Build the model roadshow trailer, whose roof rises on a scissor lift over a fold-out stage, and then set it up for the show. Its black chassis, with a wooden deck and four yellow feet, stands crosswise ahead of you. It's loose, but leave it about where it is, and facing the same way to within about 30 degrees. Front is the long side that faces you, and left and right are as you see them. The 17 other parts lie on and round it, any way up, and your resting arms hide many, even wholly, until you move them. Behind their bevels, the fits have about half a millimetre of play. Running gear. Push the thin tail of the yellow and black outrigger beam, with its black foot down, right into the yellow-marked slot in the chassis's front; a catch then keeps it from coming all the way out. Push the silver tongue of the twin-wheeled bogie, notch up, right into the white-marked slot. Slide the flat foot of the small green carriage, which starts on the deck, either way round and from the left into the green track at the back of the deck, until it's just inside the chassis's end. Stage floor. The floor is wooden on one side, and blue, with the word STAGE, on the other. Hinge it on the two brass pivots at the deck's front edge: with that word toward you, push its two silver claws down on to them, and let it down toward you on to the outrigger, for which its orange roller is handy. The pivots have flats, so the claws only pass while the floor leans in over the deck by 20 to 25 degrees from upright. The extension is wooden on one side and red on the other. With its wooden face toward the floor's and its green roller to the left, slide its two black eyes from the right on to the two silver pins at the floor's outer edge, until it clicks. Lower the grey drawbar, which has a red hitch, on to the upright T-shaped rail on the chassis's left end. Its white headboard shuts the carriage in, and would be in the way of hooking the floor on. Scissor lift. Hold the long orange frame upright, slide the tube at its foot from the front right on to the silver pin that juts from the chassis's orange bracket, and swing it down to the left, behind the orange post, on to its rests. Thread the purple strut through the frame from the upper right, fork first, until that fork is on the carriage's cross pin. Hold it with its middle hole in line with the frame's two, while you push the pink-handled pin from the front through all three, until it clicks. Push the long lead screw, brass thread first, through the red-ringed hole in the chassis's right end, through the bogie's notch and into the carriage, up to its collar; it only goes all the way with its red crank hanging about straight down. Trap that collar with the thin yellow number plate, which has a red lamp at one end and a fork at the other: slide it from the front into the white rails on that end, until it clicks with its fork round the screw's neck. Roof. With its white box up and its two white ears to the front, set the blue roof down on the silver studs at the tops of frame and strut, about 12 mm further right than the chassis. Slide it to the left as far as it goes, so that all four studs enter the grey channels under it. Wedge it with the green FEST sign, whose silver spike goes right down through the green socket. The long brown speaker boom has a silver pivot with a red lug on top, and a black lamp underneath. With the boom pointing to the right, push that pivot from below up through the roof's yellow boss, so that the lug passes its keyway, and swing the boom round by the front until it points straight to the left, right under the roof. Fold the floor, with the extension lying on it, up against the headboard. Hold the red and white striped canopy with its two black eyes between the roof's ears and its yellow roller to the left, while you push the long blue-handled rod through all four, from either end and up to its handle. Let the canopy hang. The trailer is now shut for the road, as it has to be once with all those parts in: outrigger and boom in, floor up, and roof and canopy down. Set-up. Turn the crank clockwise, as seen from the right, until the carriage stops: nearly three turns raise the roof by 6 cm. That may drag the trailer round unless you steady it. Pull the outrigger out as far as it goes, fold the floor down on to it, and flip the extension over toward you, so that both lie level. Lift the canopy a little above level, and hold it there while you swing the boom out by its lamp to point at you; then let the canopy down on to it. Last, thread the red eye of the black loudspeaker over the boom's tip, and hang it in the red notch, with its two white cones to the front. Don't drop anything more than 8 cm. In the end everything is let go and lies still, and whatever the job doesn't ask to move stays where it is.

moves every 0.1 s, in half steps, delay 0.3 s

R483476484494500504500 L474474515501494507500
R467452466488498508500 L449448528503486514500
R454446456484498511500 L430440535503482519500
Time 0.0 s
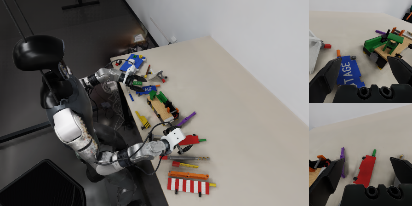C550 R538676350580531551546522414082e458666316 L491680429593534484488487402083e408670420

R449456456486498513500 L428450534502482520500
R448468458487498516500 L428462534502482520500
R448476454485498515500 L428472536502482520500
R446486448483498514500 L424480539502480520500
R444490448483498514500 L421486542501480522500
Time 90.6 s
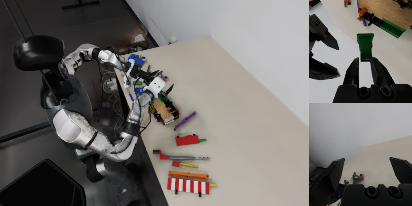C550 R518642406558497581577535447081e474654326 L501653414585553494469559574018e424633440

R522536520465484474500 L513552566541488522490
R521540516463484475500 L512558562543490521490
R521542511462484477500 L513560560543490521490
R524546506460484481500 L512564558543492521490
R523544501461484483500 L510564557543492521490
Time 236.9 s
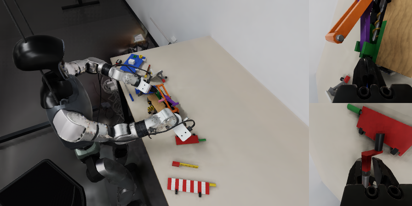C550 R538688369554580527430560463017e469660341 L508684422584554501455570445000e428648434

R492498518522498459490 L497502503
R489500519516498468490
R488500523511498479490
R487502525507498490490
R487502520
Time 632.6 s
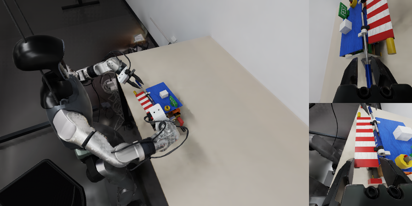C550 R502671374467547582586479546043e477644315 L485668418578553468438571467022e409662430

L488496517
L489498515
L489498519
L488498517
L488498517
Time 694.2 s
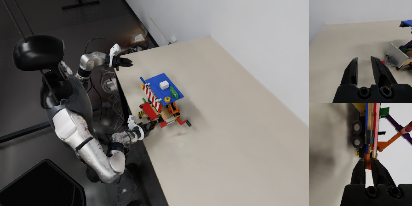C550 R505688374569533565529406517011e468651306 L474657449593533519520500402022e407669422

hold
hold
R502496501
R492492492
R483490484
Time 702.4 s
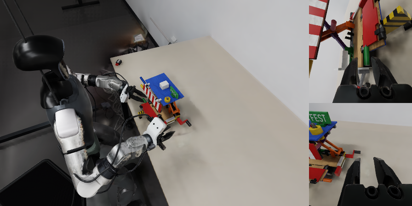C550 R521658347578529556558499419022e451654295 L491684408589536471458588478022e406664427

hold
L501500498501500498478
L500500500501500498478
L500500500501500498491
L500500500500500500492
L500500500500500500492
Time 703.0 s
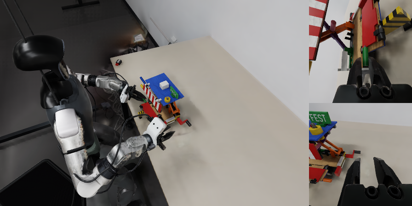C550 R521658347578529556558499419022e451654295 L491684408589535471458588478010e406664427

L500500500500500500492
L494486498498500506492
L487472494495500511492
L477464488492500514492
L472466484491500516492
L465476480491500516492
L459486478491502516492
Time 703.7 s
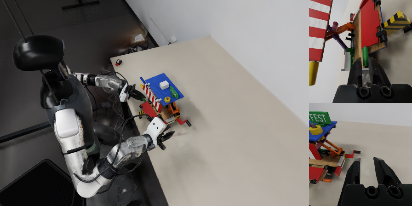C550 R521658347578529556558499419022e451654295 L489681407588539471454586477010e405664427

L458496477491502516492
L459506478490502518492
L462518481490500518492
L468524484491500516492
L478520490495500511492
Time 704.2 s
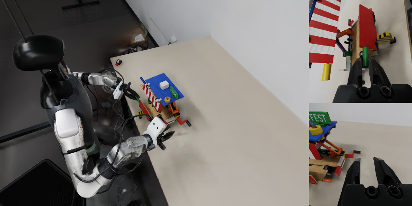C550 R521658347578529556558499419022e451654295 L482678403583546468445579471010e400663428

L485522494496500509492
L488524493496500509492
L490526493495500511492
L491524496496500509492
L493518497497500507492
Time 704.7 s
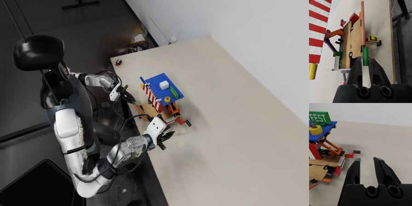C550 R521658347578529556558499419022e451654295 L477682400579551466439572468010e397663427

L496516500497500507492
L496518498495500507492
L498522499495500507492
L498518499498500506492
L498510499
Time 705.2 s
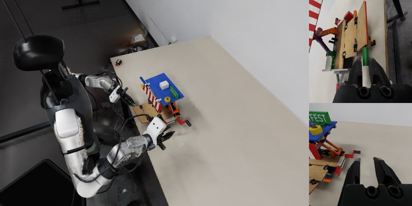C550 R521658347578529556558499419022e451654295 L476685400576554464436569467010e397664426

L498504499
hold
hold
hold
hold
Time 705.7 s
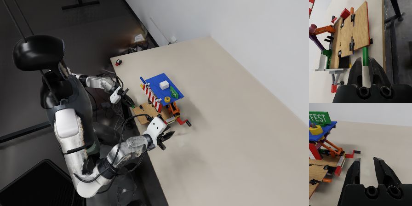C550 R521658347578529556558499419022e451654295 L476687400575555464434568466010e397664426

L498502499499500502514
L498500499499500502514
L498500499499500502511
hold
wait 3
L489490506
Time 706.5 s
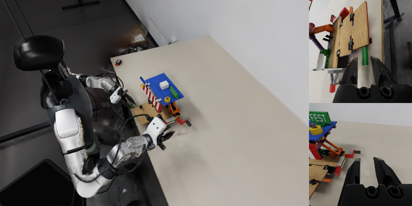C550 R521658347578529556558499419022e451654295 L476688400575556464434567466022e397663426

L475482513
L466474518
L467470516
L481476509
L494486504
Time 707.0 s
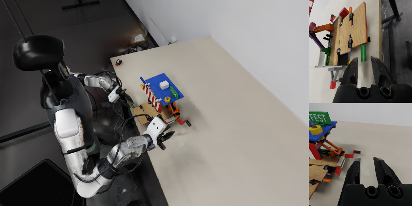C550 R521658347578529556558499419022e451654295 L472686402574557464433566466022e395662427

L499494502
hold
hold
hold
hold
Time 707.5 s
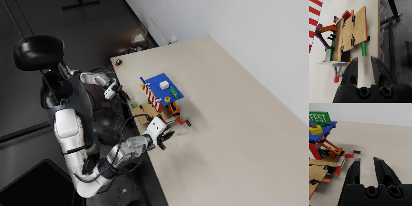C550 R521658347578529556558499419022e451654295 L470683403575556464434567466022e391659428

L512484514507496488505
L521468527515494476505
L527454538523492466500
L526450540526492465500
L525446539526492465500
L522444536524492465500
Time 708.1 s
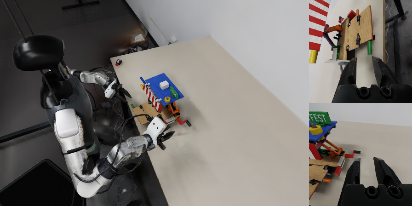C550 R521658347578529556558499419022e451654295 L472678407583548470444577469027e390659428

L519440532527494464500
L515438531527494464500
L517456521520496474500
L517474512513496484500
L519488506508498491500
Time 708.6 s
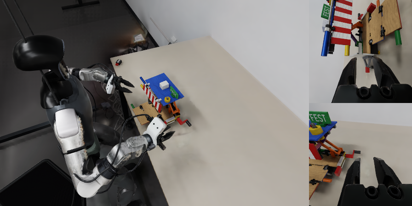C550 R521658347578529556558499419022e451654295 L476667413593531480465592481027e390658429

L517496507504498495500
L517496507504498495500
L517496505504498495500
L513498506504496495500
L506502507
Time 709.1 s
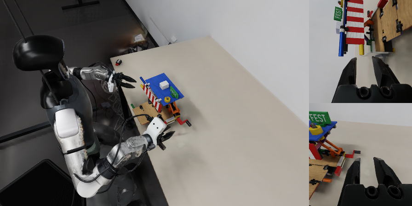C550 R521658347578529556558499419022e451654295 L480663414595524482473595486027e392658429

L502502505
L502502505
L503500503
L503500503
hold
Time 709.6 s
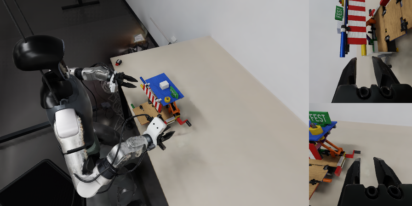C550 R521658347578529556558499419022e451654295 L481663414596523484475596487027e393659429

hold
hold
hold
hold
L512502497
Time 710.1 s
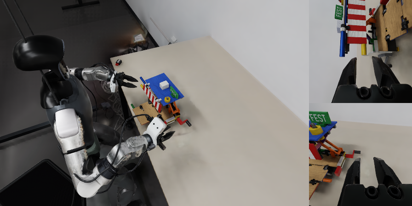C550 R521658347578529556558499419022e451654295 L482663415596523484475596488027e395659429

L522504494
L525508493
L519512495
L512510498
L510508498
L512508498
L514506497
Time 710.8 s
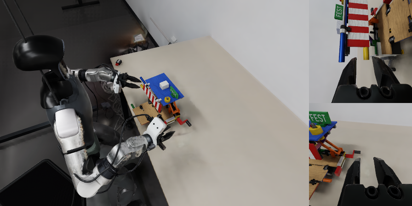C550 R521658347578529556558499419022e451654295 L486663414596522484476596488027e398661429

L516506498
L512506497
L505504498
hold
hold
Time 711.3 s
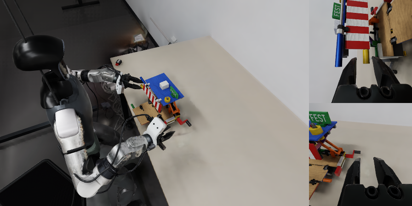C550 R521658347578529556558499419022e451654295 L489664413596522484476596488027e401662429

hold
L500500500500502500474
L500500500500502500474
L500500500500502500486
L500500500500500500491
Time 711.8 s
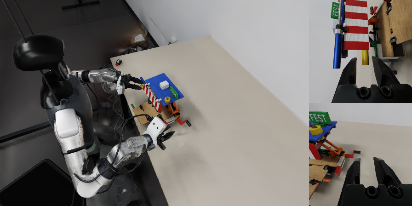C550 R521658347578529556558499419022e451654295 L489665413596523484475596488014e401662429

L499500502500500500491
L499500502500500500491
L487496494506500487491
L475492487513500475491
L469482482520500465491
L469476482522500464491
